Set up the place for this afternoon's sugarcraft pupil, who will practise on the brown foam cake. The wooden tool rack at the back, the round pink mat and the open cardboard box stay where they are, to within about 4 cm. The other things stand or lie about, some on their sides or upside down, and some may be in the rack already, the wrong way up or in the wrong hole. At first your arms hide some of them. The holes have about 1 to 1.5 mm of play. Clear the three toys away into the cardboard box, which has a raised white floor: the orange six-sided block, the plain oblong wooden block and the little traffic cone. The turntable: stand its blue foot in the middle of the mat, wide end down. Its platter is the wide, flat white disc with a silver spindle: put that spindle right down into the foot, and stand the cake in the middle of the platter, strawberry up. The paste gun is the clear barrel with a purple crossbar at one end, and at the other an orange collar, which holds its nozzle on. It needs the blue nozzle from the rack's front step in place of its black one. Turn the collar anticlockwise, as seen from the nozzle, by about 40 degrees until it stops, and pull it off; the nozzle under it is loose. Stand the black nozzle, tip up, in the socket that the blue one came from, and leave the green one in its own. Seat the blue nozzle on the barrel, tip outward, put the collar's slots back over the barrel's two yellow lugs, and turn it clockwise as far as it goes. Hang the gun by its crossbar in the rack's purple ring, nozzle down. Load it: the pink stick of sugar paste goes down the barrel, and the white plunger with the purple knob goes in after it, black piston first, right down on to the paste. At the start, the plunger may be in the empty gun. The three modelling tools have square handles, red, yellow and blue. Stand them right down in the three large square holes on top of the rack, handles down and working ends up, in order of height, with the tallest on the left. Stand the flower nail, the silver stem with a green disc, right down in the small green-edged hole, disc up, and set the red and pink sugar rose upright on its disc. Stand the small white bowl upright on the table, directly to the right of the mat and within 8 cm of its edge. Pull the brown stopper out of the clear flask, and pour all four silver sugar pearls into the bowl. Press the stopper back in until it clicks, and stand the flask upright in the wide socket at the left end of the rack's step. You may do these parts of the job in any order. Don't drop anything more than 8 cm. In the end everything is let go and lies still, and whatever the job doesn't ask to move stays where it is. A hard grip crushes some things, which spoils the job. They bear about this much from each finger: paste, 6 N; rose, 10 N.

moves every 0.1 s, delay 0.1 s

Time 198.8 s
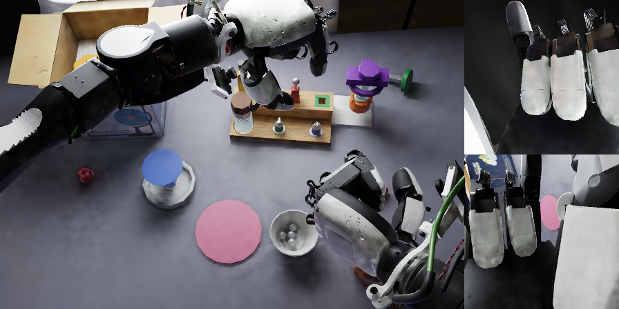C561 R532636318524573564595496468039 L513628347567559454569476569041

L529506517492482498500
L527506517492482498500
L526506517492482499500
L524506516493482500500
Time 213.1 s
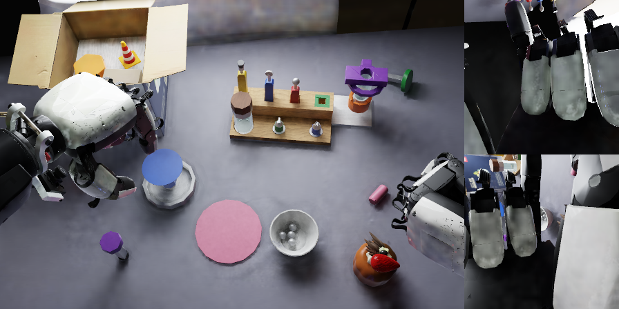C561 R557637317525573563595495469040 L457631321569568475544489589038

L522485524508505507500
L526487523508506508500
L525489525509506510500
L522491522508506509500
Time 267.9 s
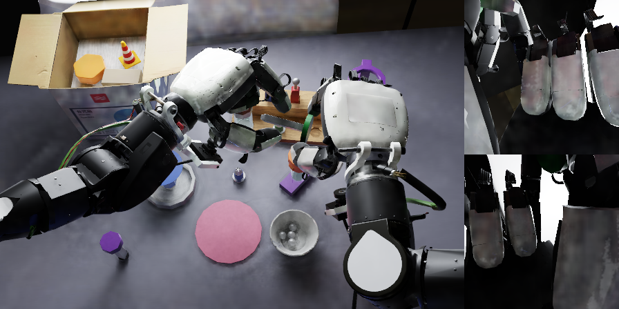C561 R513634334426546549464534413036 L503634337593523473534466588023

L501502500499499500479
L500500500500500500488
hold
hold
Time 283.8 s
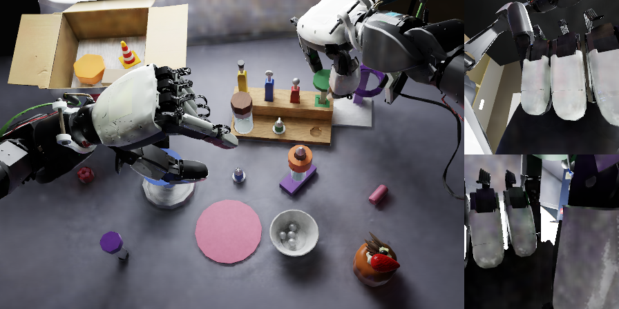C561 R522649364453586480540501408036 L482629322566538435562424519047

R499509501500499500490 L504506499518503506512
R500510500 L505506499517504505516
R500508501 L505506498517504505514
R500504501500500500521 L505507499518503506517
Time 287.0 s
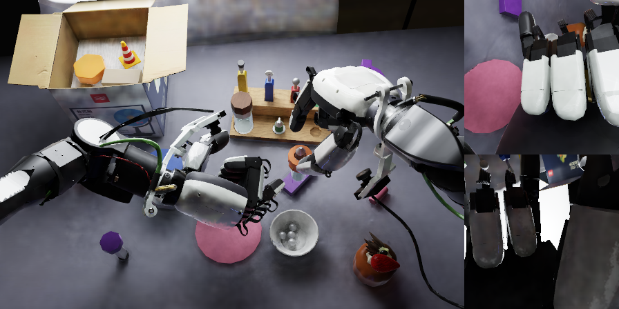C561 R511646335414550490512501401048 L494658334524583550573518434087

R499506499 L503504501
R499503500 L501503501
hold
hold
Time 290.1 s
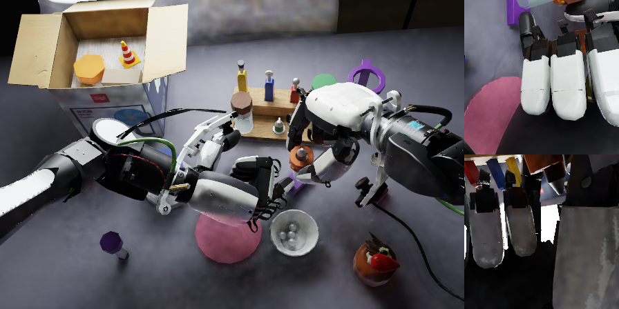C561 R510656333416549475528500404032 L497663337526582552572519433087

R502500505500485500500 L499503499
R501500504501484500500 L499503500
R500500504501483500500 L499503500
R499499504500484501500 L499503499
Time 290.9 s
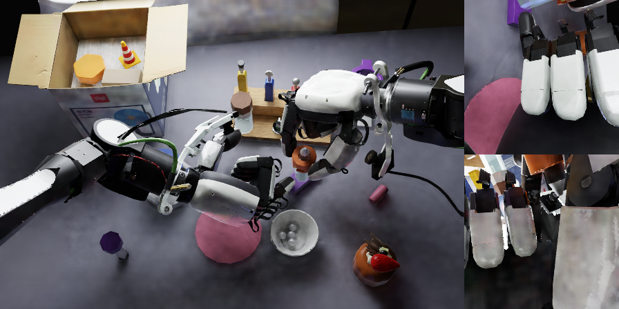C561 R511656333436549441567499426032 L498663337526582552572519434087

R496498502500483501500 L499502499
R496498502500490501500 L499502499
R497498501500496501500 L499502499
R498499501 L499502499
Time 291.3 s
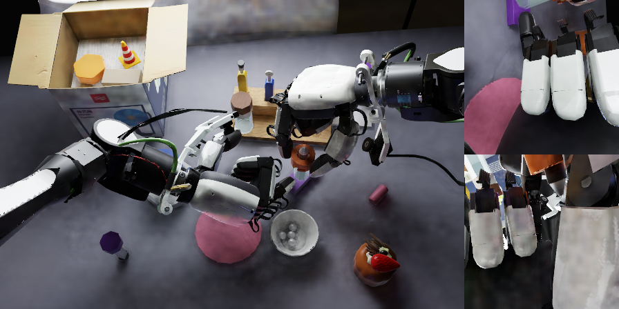C561 R511656334447549431579499438032 L498663337526582552572519434087

R498499501 L499502499
R498499500 L499502499
R498499500 L499502499
R498499500 L499502499
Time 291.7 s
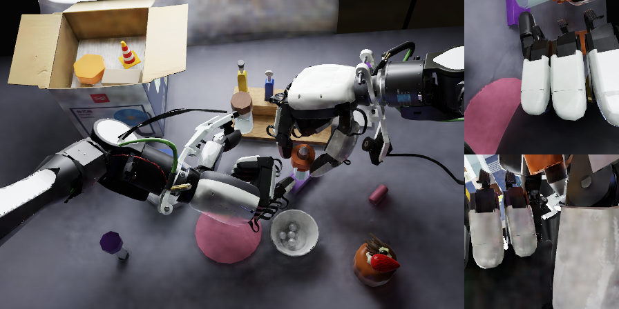C561 R511656334447549431579499439032 L498663337526582552572519434087

L499502499
L499502499
L499502499
L499502499
L499502499
L499502499
R500496499 L499502499
R500493499499500501500 L499502499
R500490499 L499502499
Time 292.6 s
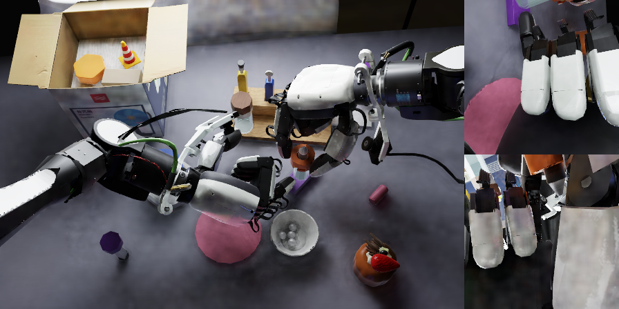C561 R511656334448550431579499439032 L498663337526582552572519434087

R501491500 L499502499
R501491500 L499502499
R502491500499500501500 L499502499
R502488500 L499502499
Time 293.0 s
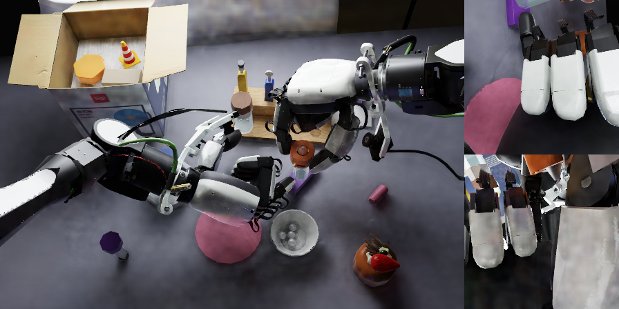C561 R511653334447549430579499439032 L498663337526582552572519434087

R503486501 L499502499
R503485501 L499502499
R504484501 L499502499
R505485501 L499502499
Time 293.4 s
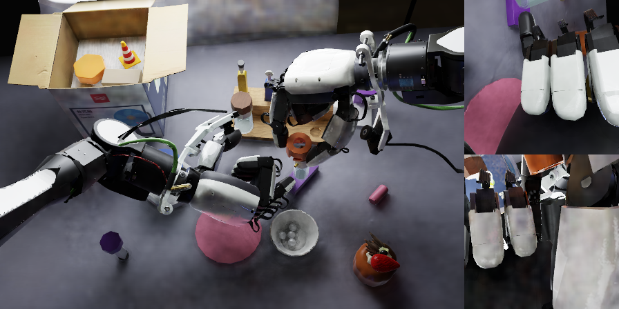C561 R509647334447547429580500440032 L498663337526582552572519434087

R505485501 L499502499
R506491501 L499502499
R506497501 L499502499
R506501500 L499502499
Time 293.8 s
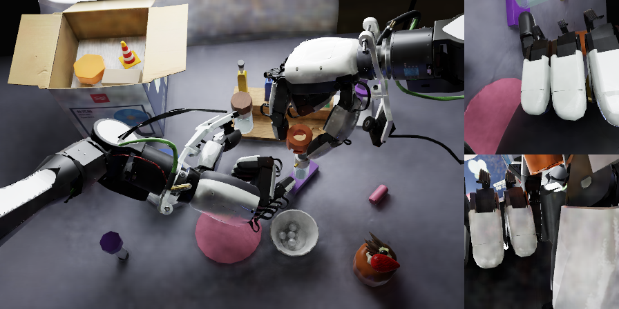C561 R509642334447547429580500440032 L498663337526582552572519434087

R505502500 L498502499
R505502500 L499502499
R504501500 L499502499
R503501500 L499502499
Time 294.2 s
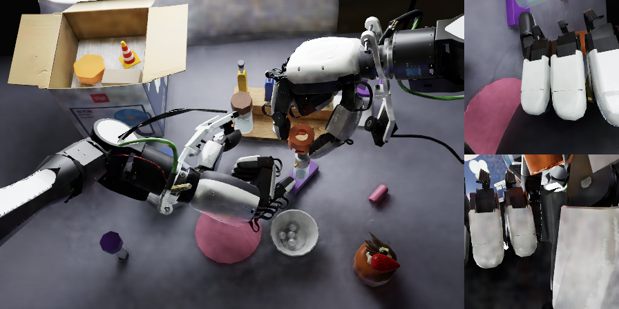C561 R510642334447547430580500440032 L498663337526582552572519434087

L499502499
L499502499
L499502499
L499502499
L499502499
L499502499
L499495500
L499488502
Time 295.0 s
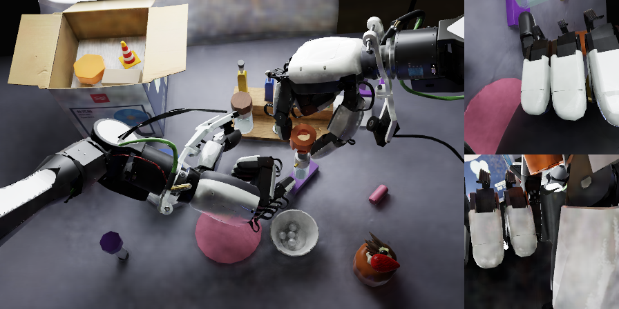C561 R510642333447547430580500440032 L498663337526582552572519434087

L493480497
L489474490
L492476492501500497500
L500479499501500494500
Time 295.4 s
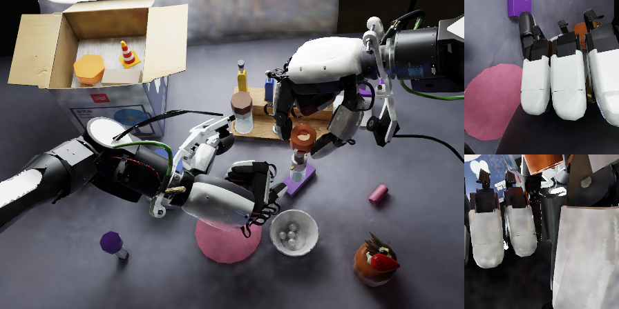C561 R510642333447547430580500440032 L494661335521583551571523433087

L505482503501500494500
L507483502500500494500
L507483503501500494500
L507483503501500494500
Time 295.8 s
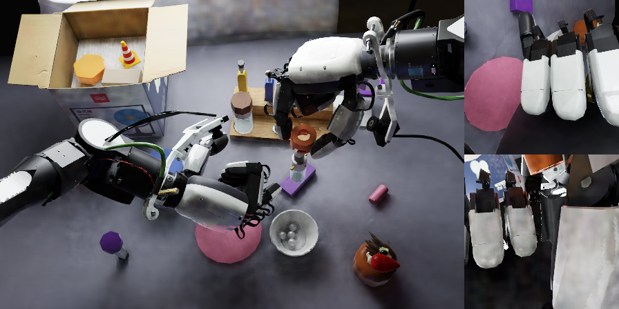C561 R510642333447547430580500440032 L493660334521583552571524434087

L505488503500500496500
L503492501
L501496501
L499498501
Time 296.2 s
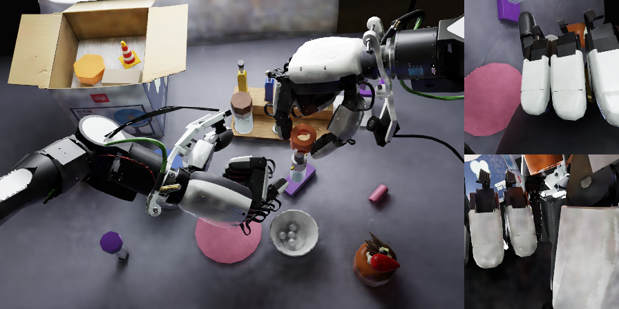C561 R511642333447547430580500440032 L495657335524582552572521434087

hold
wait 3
R513498494 L498496497495497500500
R527497488 L495492494490493500500
R532497488 L495490494491493500500
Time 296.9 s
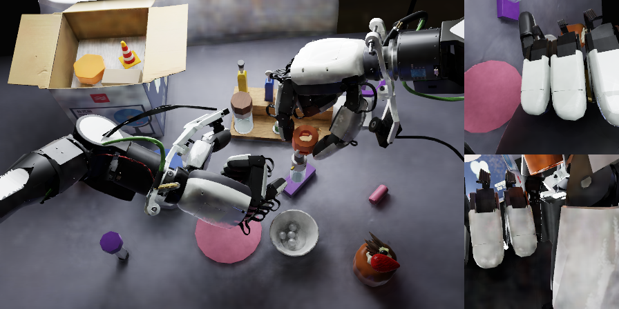C561 R512642332447547430580500440032 L494657334522585548574517435087

R535496488 L497489494491493500492
R535494486 L498489493489492501492
R532495486 L500489494491494500495
R533495487 L501489495492494500489
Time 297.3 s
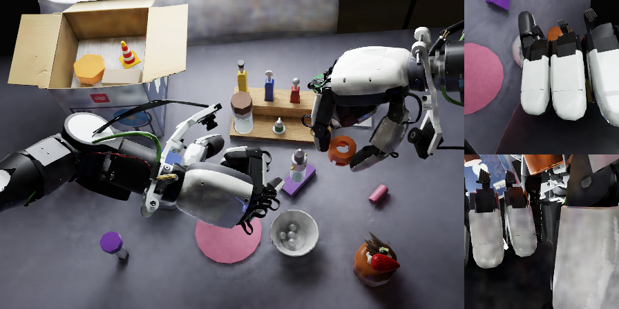C561 R524640327447548430580500440032 L492653331517592537580509441084

R535494486 L502490495489492501490
R531494487 L503489496491493500493
R533494487 L505488496492494500489
R535494486 L504489496490492501490
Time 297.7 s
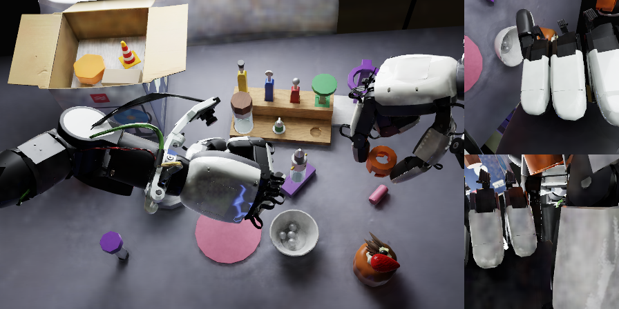C561 R536638322447548430580500439032 L493649330512596524586502449074

R532495486 L505489497492493500493
R520497493 L508489497490493500489
R507498497 L510488497486491501490
L513485499487490500485
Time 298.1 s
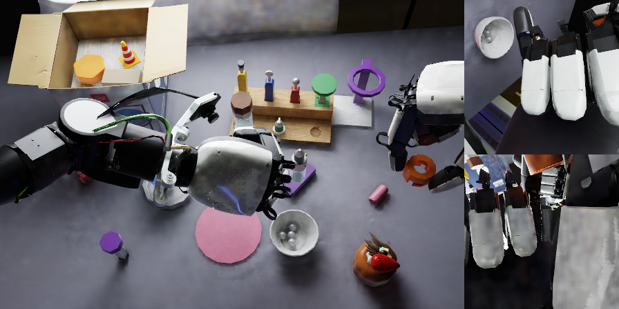C561 R545637318447548430579499439032 L494646328509599509591496460062

L514486500487489500489
L515489499486490501489
L516489501487490501493
L516490502487490501488
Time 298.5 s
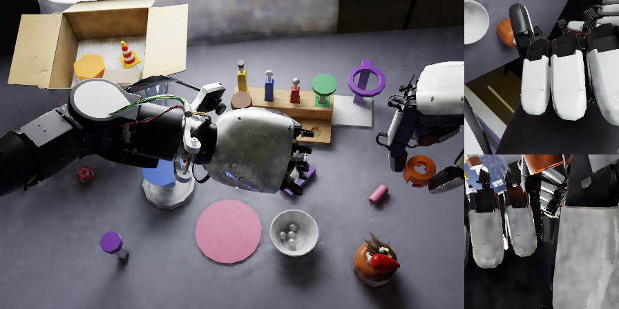C561 R545637318447548430579499439032 L499641327507599488597490477047

L515492503487490501490
L515493505487489500485
L515495505486489501489
L514498506486489501491
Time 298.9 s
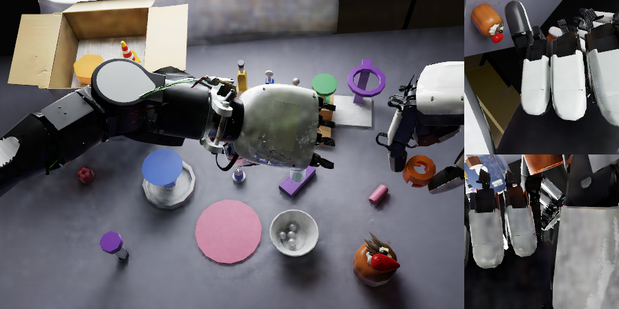C561 R545637318447548430579499439032 L504638327509594468599489494032

L513500507487490501495
L511503507486489501500
L510505507486489501500
L508507507487489501500
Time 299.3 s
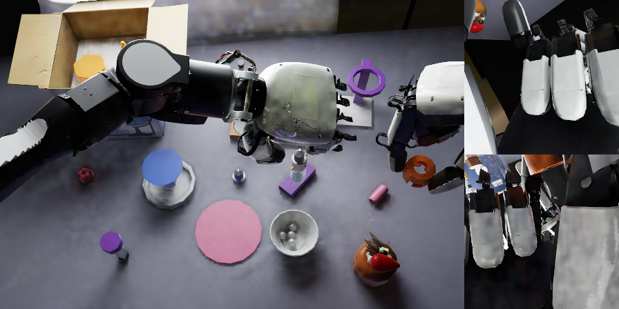C561 R545637318447548430579499439032 L509638327513585449599491511027

L506508507488491501500
L503508506492493501500
L501508505494495501500
L501509503493495501500
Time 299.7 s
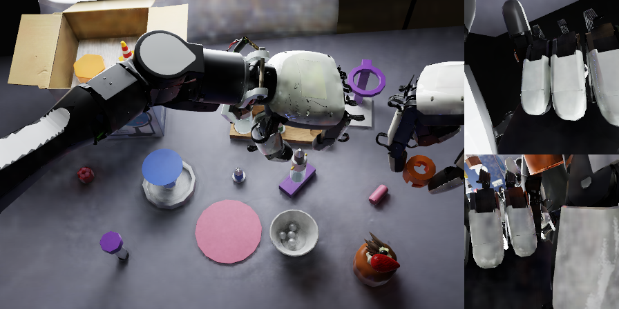C561 R545637318447548430579499439032 L511641329519577439597495524027

L501509503493495501500
L501509503493495501500
L501507502495496501500
L500504502498498500500
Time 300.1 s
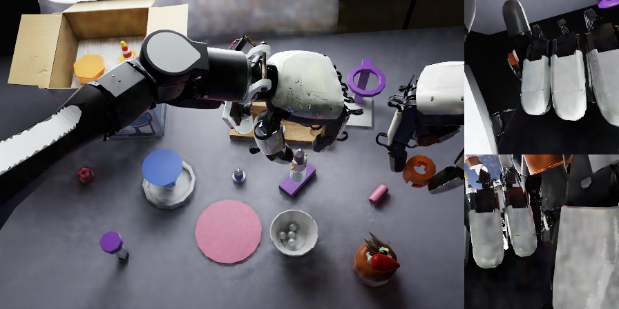C561 R545637318447548430579499439032 L511643330523571433595499531027

hold
hold
hold
hold
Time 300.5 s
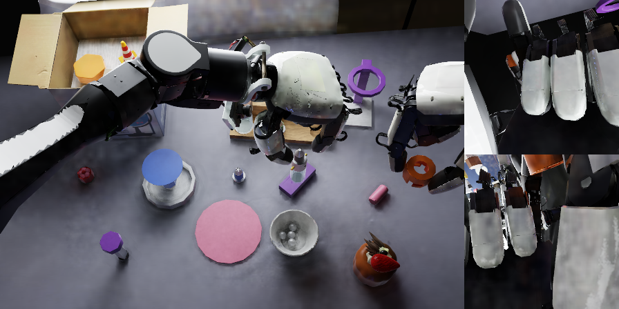C561 R545637318447548430579499439032 L511644330523570433595499532027

L500507501
L500514503
L499518503500501501500
L499517504
L500511502
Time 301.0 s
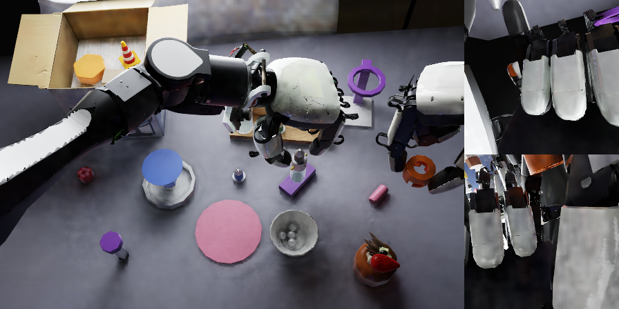C561 R545637318447548430579499439032 L511649332522571433595499531027

L501507501
L501503500499500499481
L501501500499500499481
L500500500500500500488
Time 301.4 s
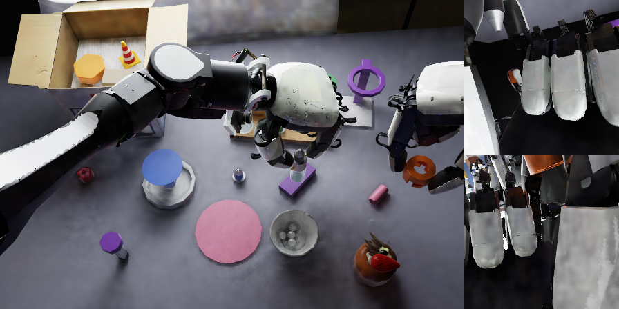C561 R545637318447548430579499439032 L511652332523570433595499531016

hold
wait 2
L500495500
L499491500
L500484501
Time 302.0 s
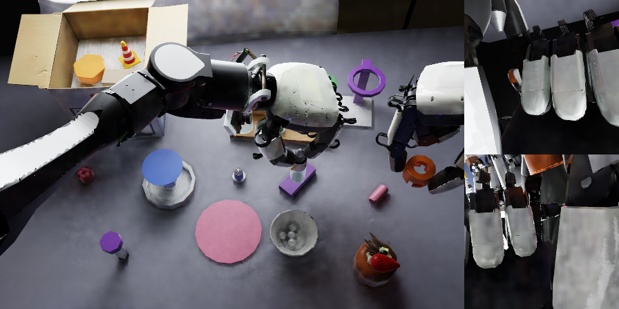C561 R545637318447548430579499439032 L511651332522570432595500531012

L499479501
L499476501
L500476500
L500485500
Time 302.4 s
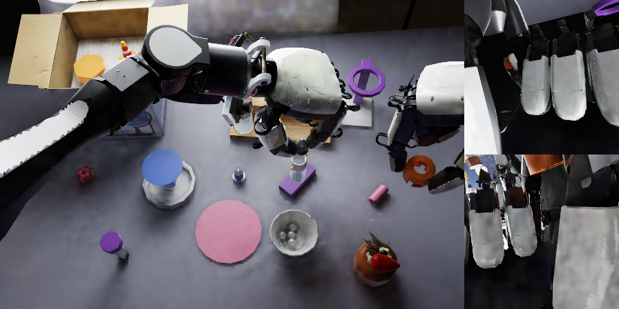C561 R545637318447548430579499439032 L511644332523570432595500532012

L500494500
hold
hold
hold
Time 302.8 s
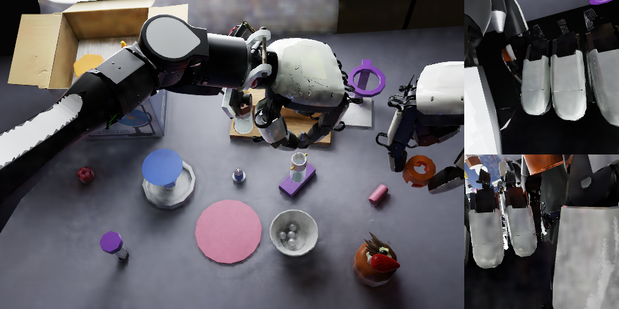C561 R545637318447548430579499439032 L511641332523571433595499531012

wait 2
L488504491500499500500
L477507481501497500500
L470510476501496500500
L480506484501497499500
L482506483500497499500
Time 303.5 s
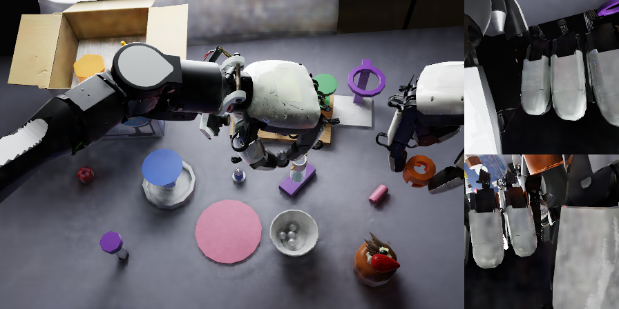C561 R545637318447548430579499439032 L502644326524571434594499534012

L479508480500496499500
L474511474500495499500
L481508484500496499500
L482509484500496499500
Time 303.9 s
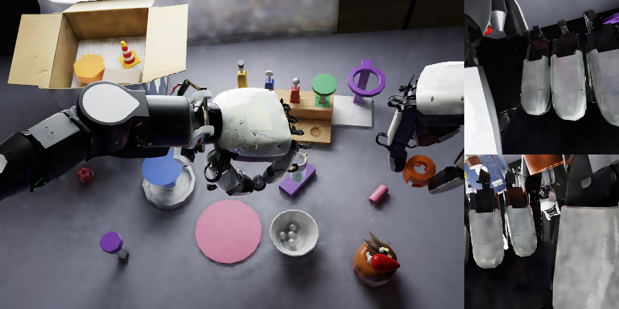C561 R545637318447548430579499439032 L494647319528572436592498538012

L481513482501496499500
L475518474499495499500
L483511484498496500500
L487514487497496499500
